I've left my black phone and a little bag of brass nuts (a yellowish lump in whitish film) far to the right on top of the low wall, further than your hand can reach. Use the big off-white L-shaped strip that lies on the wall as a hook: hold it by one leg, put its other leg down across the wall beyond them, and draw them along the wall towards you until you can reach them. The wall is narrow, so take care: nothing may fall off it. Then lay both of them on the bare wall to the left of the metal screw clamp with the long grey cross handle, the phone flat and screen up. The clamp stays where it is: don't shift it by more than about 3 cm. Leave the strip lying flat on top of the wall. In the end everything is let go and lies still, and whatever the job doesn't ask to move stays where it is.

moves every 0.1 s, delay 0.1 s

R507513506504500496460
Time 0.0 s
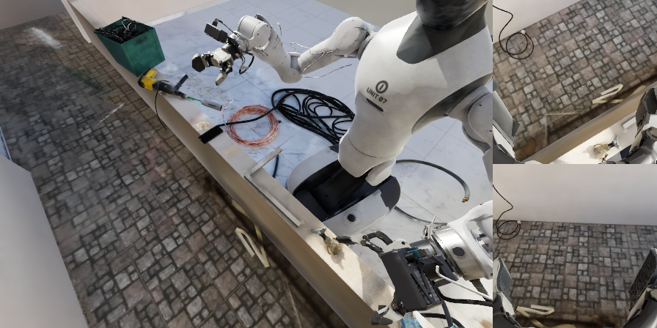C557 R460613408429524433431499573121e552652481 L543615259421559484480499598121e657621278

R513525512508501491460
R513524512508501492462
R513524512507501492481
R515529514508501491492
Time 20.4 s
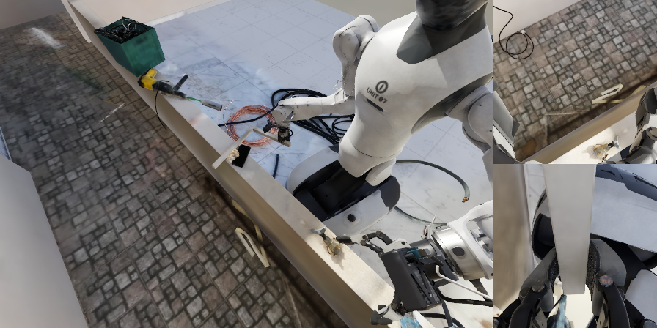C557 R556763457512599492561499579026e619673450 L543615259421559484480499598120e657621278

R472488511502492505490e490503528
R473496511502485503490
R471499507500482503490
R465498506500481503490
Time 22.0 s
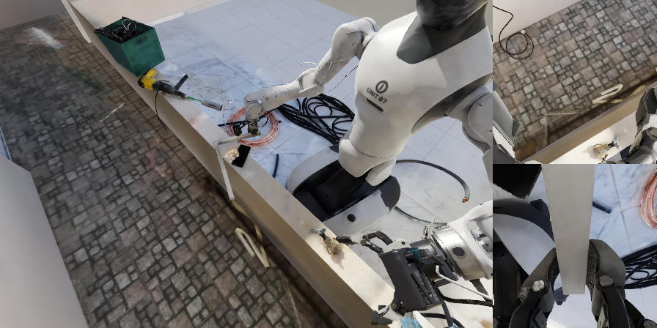C557 R509762469504600499470502595026e579670476 L543615259421559484480499598120e657621278

R471495504500489503490
R479495502500494503490
R484497501500496502490
R483497501499494502490
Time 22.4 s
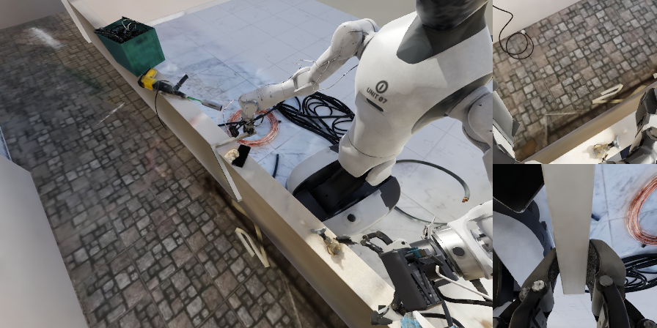C557 R503762471503600500456502590026e572667476 L543615259421559484480499598120e657621278

R482496501499494503490
R484496501500496503490
R486497500500496502490
R485496500499496502490e488493502
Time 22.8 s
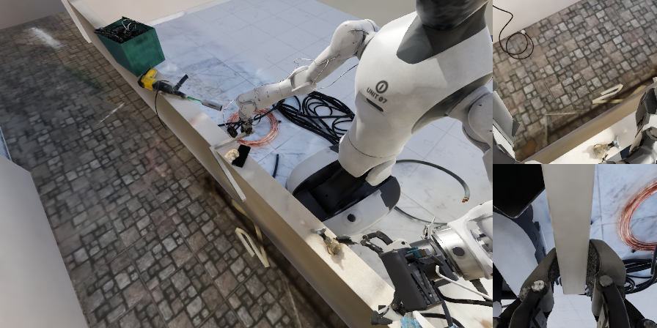C557 R499762471502600500450501587026e568666475 L543615259421559484480499598120e657621278

R485496501499496502490e488493503
R486496502500496502490
R490496499
R492496498
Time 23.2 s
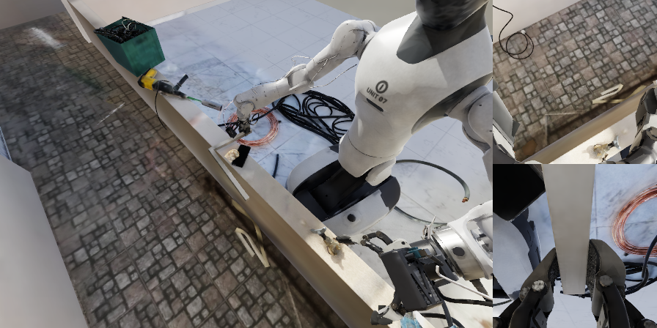C557 R496762472502600500446501584026e565664476 L543615259421559484480499598120e657621278

R493496499
R493496499
R493496499
R493496499
R494497499
R496498499
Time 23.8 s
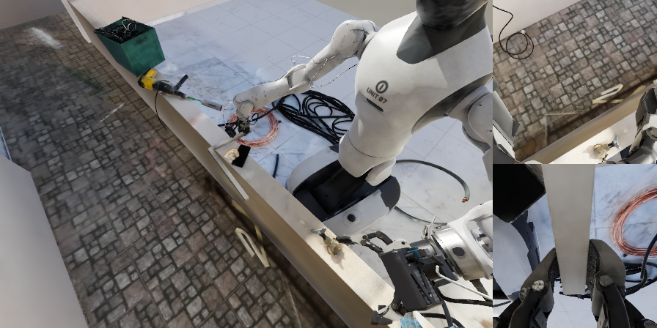C557 R495762472501600499445501584026e565664476 L543615259421559484480499598120e657621278

hold
hold
hold
R503513502
R507525505500501500490
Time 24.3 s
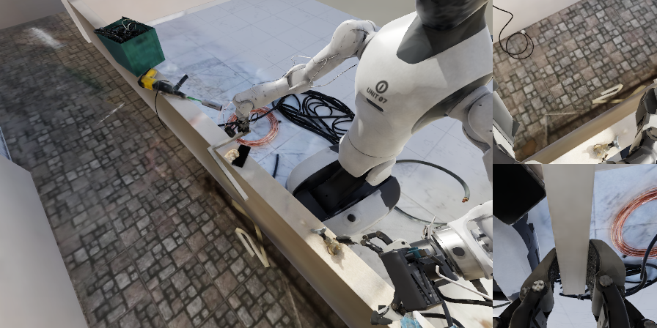C557 R494762472500600499445501584026e564664475 L543615259421559484480499598120e657621278

R513531504
R513530501500502499490
R514517492
R516505485500502499490
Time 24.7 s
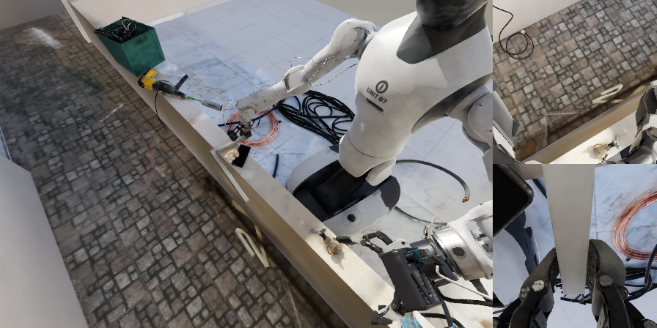C557 R498773473500600500447500585026e562664472 L543615259421559484480499598120e657621278

R516502480500502500490
R519503482
R520503480499501499490
R519502481
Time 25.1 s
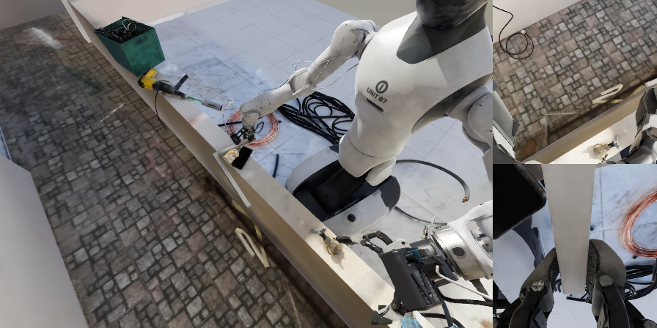C557 R504773466500600500450500586026e569667472 L543615259421559484480499598120e657621278

R519501481500502499490
R519502479
R523502475
R526501472
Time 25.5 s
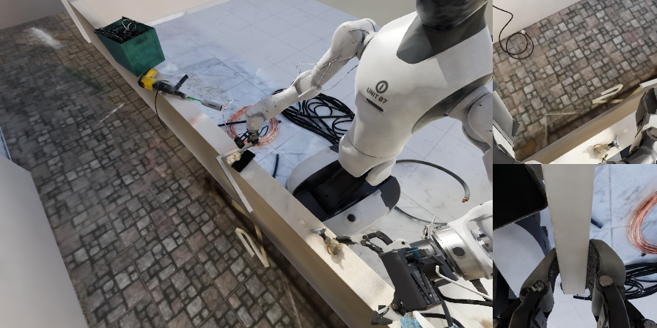C557 R511773458500600501452499588026e576670471 L543615259421559484480499598120e657621278

R520502480
R520502480
R523501476
R519502479
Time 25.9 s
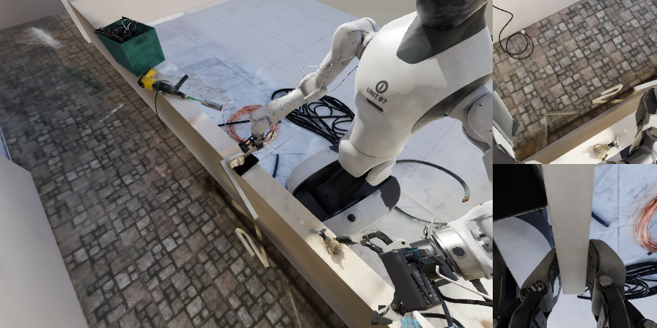C557 R518773449500600501452499588026e583673470 L543615259421559484480499598120e657621278

R520502479
R523501477
R520502479
R519502481
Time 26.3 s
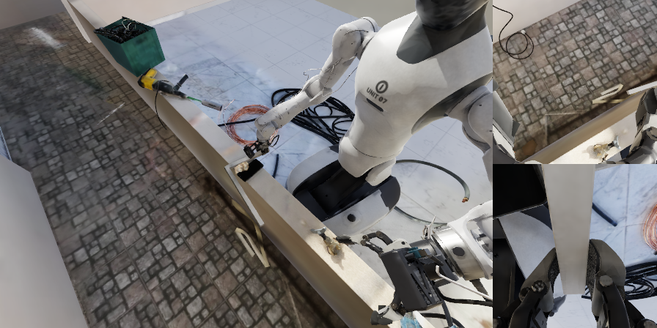C557 R524773442500600500452500588026e587674468 L543615259421559484480499598120e657621278

R518501482
R520501479
R514501487e505500502
R511501490e503500503
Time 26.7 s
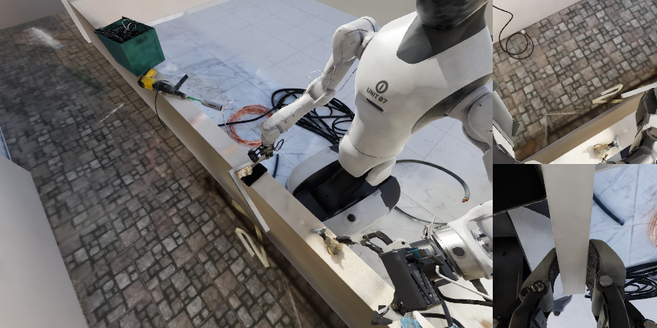C557 R529773435500600500452500588026e591675466 L543615259421559484480499598120e657621278

R510501491
R511501490
R511501490
R510501492
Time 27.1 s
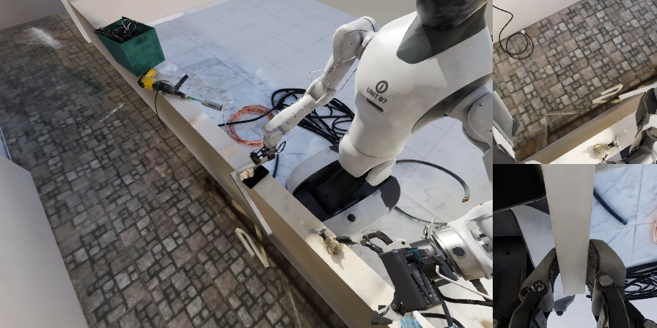C557 R532773432500600500452500588026e592675466 L543615259421559484480499598120e657621278

R509501492
R509501493
R509501493
R508501494
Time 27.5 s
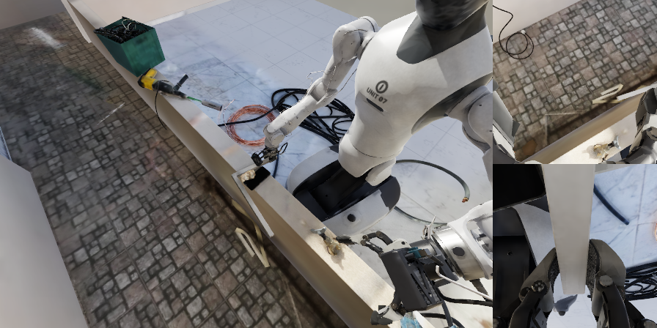C557 R534773429500600500452500588026e593675466 L543615259421559484480499598120e657621278

R507501496
R505501498
R504501498
R504501498
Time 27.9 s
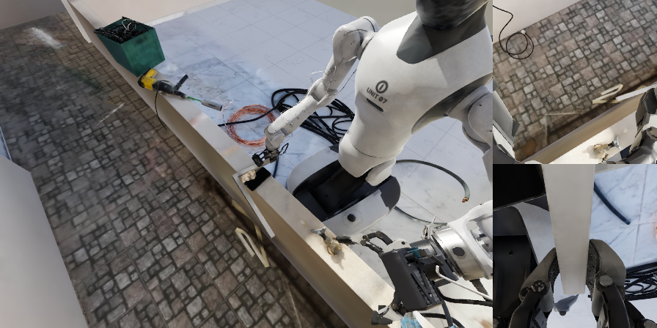C557 R534773429500600500452500588026e594675465 L543615259421559484480499598120e657621278

R504501498
R505501498
R505501499
R504501499
R503500499
R503500499
R503501499
R502501499
R503501499
R503501499
R502500499
R502500499
R502501499
R502501499
R508501494499492500490
R513501489499484499490
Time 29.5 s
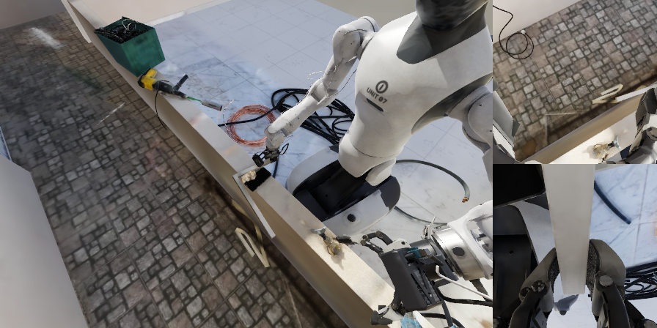C557 R535773428500600500450500586026e594675465 L543615259421559484480499598120e657621278

R519501483499482499490
R520500481500483500490
R524500476500489499490
R526500473499496499490
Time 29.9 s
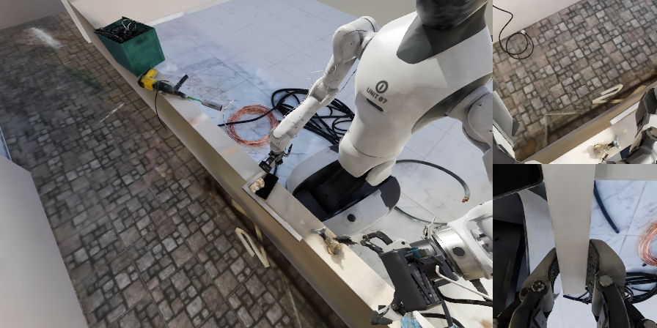C557 R542773420501600500431500572026e595675466 L543615259421559484480499598120e657621278

R518500481
R519501482
R522501478
R520500480
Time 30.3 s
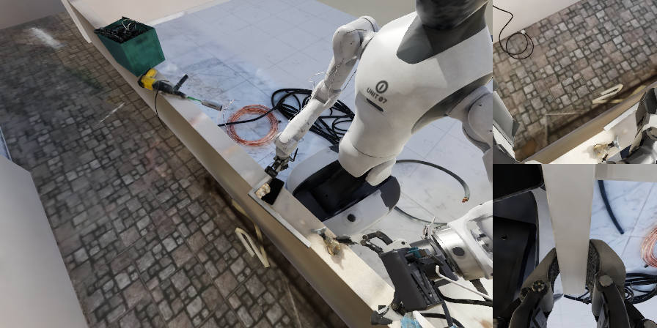C557 R550774412500600500430501572026e598676462 L543615259421559484480499598120e657621278

R520500480
R522500478
R520500481
R521501481
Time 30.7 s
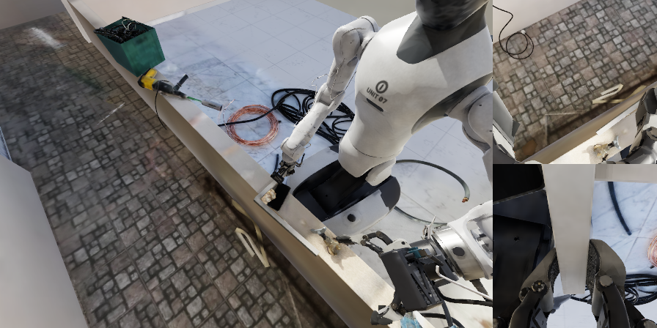C557 R556773405501600499430501571026e601676459 L543615259421559484480499598120e657621278

R522501479
R519500481
R519500481
R521501479501501500490
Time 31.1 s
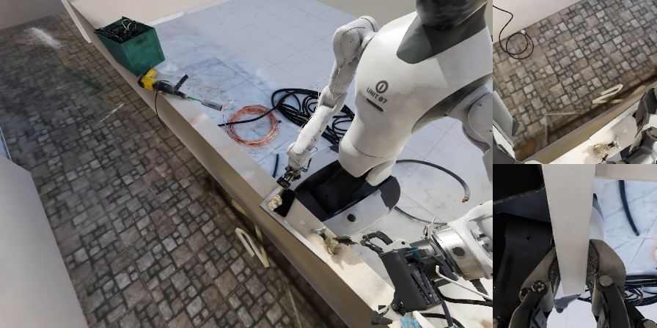C557 R563773397500600499430501572026e604676454 L543615259421559484480499598120e657621278

R517500483e501500493
R516500484e500500494
R512500486500501500490
R515500482
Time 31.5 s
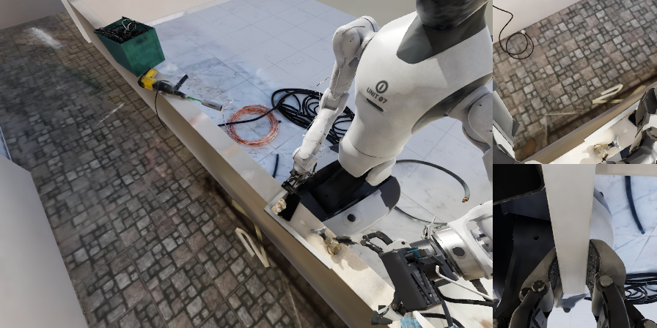C557 R569774391501600500431501572026e604676451 L543615259421559484480499598120e657621278

R511500488
R508500491
R508500492
R509499490
